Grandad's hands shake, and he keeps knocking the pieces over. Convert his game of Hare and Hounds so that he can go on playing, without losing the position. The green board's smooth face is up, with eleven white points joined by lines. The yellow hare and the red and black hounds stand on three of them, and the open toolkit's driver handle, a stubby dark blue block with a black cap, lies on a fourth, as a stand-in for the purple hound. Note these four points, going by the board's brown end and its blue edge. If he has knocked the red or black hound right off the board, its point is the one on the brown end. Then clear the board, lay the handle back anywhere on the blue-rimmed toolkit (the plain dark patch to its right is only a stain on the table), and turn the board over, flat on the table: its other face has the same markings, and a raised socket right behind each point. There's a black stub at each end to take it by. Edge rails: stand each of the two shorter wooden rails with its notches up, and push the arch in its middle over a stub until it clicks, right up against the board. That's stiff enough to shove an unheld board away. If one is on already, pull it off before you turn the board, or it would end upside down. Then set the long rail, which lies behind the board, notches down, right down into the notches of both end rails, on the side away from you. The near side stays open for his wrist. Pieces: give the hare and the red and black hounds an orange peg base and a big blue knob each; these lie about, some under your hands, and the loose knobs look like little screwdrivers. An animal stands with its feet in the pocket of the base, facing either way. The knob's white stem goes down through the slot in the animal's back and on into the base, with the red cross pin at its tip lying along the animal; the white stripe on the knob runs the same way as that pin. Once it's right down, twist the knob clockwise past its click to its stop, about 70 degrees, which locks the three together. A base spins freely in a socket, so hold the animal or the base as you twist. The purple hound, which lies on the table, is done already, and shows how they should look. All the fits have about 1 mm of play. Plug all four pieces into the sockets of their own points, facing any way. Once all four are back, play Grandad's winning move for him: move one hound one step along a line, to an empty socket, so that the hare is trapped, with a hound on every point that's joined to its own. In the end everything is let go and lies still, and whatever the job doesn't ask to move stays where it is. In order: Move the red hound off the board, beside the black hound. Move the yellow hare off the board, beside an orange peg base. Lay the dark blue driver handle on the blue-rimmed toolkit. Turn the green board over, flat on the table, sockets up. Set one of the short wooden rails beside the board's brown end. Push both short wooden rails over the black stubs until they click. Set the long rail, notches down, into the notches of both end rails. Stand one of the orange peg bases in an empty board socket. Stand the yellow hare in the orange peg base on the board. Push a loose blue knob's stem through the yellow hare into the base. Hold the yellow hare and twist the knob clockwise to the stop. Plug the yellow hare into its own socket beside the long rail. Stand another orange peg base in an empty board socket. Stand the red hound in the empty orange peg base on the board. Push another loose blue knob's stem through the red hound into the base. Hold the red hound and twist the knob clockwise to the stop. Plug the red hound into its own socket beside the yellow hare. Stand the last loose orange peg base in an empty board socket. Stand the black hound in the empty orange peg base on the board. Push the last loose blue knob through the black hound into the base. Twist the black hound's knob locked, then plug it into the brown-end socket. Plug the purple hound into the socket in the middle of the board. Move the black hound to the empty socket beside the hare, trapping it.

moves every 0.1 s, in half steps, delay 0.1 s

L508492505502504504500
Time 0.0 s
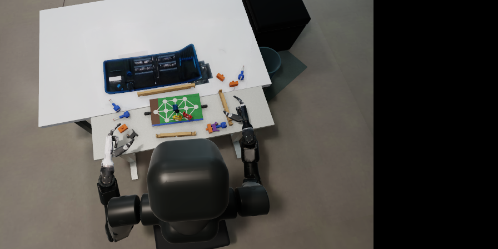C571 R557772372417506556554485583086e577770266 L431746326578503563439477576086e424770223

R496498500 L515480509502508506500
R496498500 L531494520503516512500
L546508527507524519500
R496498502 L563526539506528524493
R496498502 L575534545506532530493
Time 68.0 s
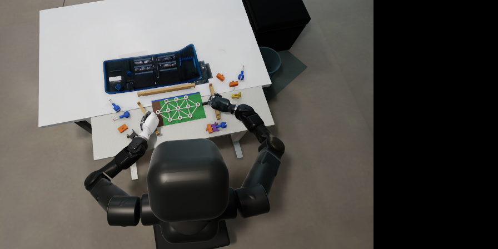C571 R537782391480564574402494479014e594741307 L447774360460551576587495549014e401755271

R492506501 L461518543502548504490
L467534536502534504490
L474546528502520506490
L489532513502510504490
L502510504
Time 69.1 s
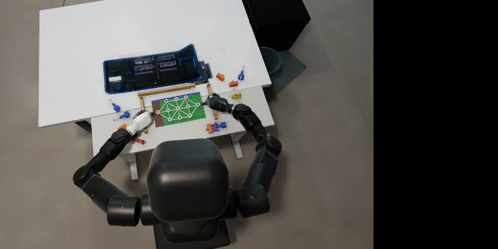C571 R535783391480565574402493480014e591742308 L441783368486549586598498517014e394746275

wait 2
R490500497 L506502498498498500490
R482498495500498500490 L512502497
R475500490 L520500499
R469500488 L526500502
R467500490 L530500502
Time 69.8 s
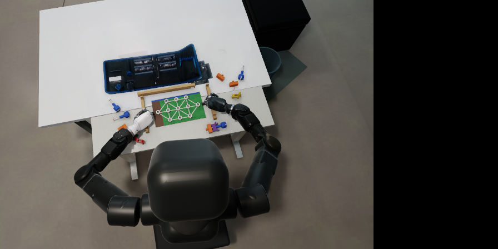C571 R532783391480565573402493479014e590742309 L443783369485549586598498519014e395747276

R468500492 L532500502
R478498494 L522502502
R484498493 L514502499
R486498493 L508502499
R490500493 L504500498
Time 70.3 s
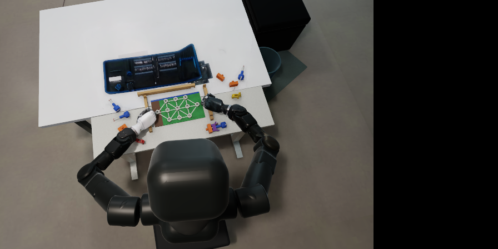C571 R529783390480565573402493480014e589743309 L446783369484549586598498519014e396748277

R492498495 L504500498
R490498495 L504502498
R494498496 L504500498
R496498498
hold
hold
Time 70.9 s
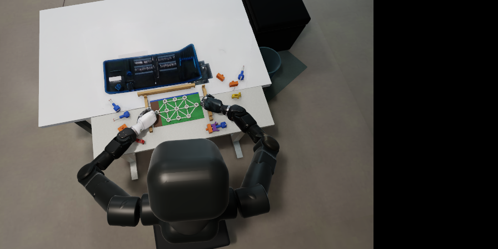C571 R528783389479565573403493479014e589743308 L447783369485549586598498519014e397748277

hold
R492498499 L508500501
R486498499 L514500503
R480498497 L520500503
R478496496 L520500503
R480496497 L522500504
R480498499500498500490 L522500504
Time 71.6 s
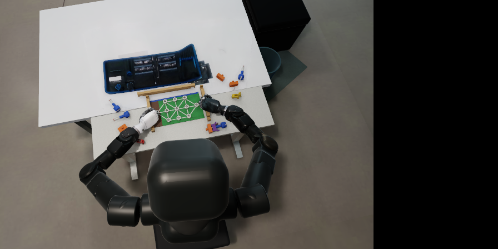C571 R524783389479565573403493479014e588744309 L450783370484549586598498519014e398749279

R488498499 L516500503
R494498500 L508500501
R494500500 L506500500
R494500500 L506502500
R494500498 L506502500
R494502498 L506500500
R494502498 L506500500
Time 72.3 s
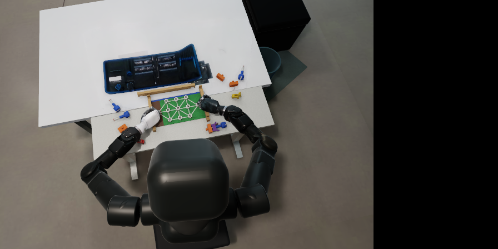C571 R523783389480565573403493479014e587744309 L452783370484549586598499519014e399749279

R496500498 L506502498
R496502498 L506502498
L506502498
L506500498
L506500498
L506500498
L506500498
L506500498
L506500498
L506500498
R504500500500500502531 L502498498500502498531
R510498501500500502531 L498494500500502496531
R512492499500500500518 L494488496500500498520
R522484500500502500505 L482482495502496500506
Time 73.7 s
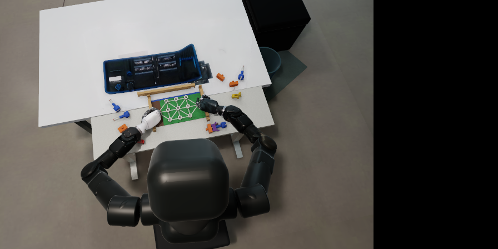C571 R522783388478565573403493478034e587744309 L453783370486550586598497517033e399749279

R524466494 L485466487
R525454490 L489454481
R522466496 L489462491
R524482504 L486478501
R525496510502506498500 L481490507
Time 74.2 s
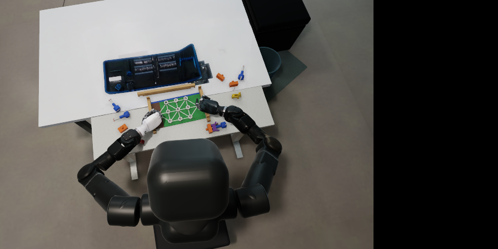C571 R521777384476565572403492475035e592743307 L455778365488550586599496516035e396748277

R523496510502506498500 L481492509
R521496510 L481492509
R521496510 L481492509
R517498509 L486494505
R512498505 L492496503
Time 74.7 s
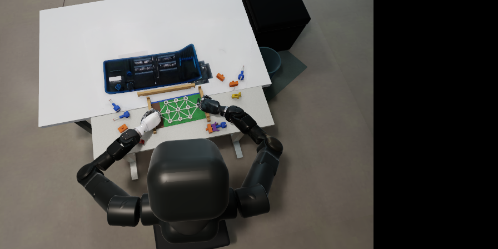C571 R523777385478565573403493477035e593742307 L453777366487550586598497517035e396748277

R506498504 L496498502
R504498502
hold
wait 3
L502482494498498498500
L507466488496496496500
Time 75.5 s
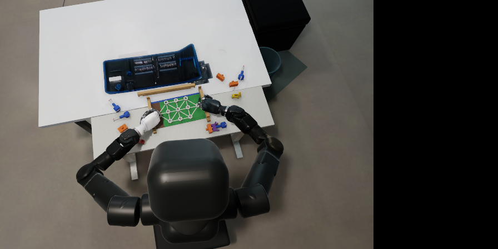C571 R524777385479565573403493478035e593742307 L452776366485551585598496520035e396747278

L514460499485488481500
L517464513476480466500
L520468527477476462500e515492539
L524476532475476462500e521492546
L521480538474478464500
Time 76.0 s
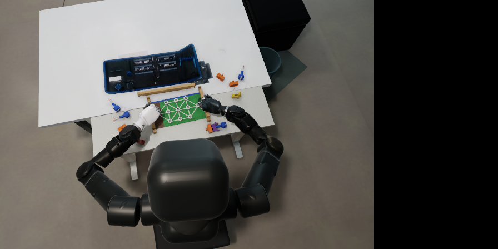C571 R524777385479565573403493478035e593742307 L453770368486569571590480538035e397746281

L521482542475476462500
L521486542475474462500
L521488540475474462500
L523490540475474462500e539502541
L521490542475474462500e541500541
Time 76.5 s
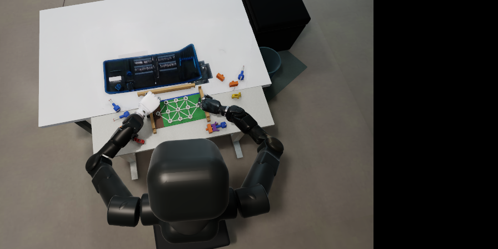C571 R524777385479565573403493478035e593742307 L457769377500589545566466567035e406747290

L521490544475476462500
L523492544473474460500
L523494542473474462500
L523494542473474462500
L523496542473474462500
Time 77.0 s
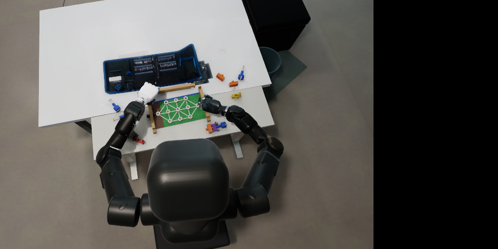C571 R524777385479565573403493478035e593742307 L460769385520594526539468587035e415747298

L523498542473474462500
L525500542473474460500
L525500542473474460500
L527506544473474462500
L529508544473474462500
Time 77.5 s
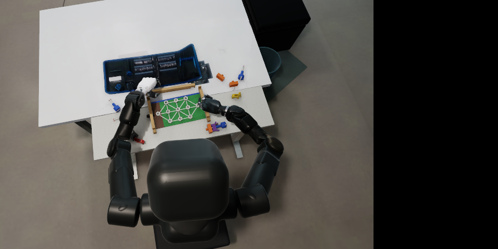C571 R524777385479565573403493478035e593742307 L463771395548587510507485599035e427745307

L534522536478480468500
L534532530486486477500
L525522516493494487500
L516504505
L508496503
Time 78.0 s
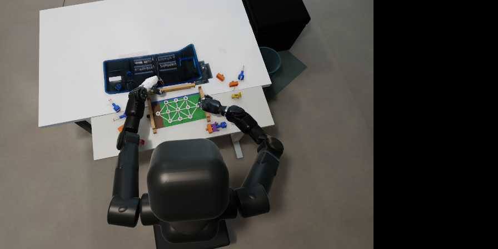C571 R524777385479565573403493478035e593742307 L468778401564577504492501600035e436740314

L506494504
L504496502
L504494502
L504498502
hold
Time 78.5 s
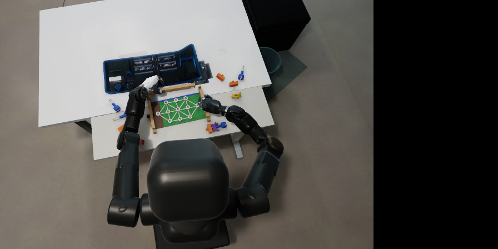C571 R524777385479565573403493478035e593742307 L468777401564577505492500600035e437740314

hold
hold
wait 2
L506518500500502502500
L514538501
L514536499
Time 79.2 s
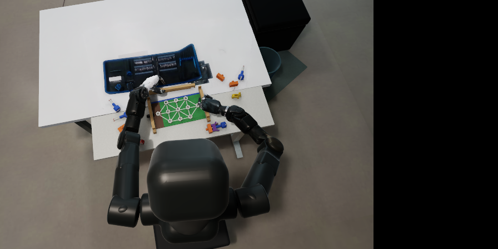C571 R524777385479565573403493478035e593742307 L469780402564577506492499600035e438740314

L512526497
L504510502500502502486
L502504504500502500486
L500500504500500500470
L500498504500500500475
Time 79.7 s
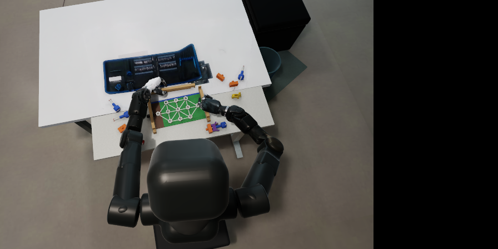C571 R524777385479565573403493478035e593742307 L471783402564577504493500600020e440739315

L500500502500500502492
L500500502500500502492
L500498502500500500492
hold
hold
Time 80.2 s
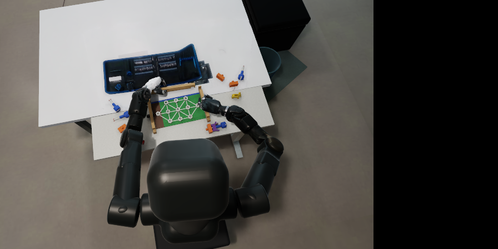C571 R524777385479565573403493478035e593742307 L471783403564577504493500600013e441738316

hold
L498488500
L498476500
L500470498
L498472498
L494472496508506499492
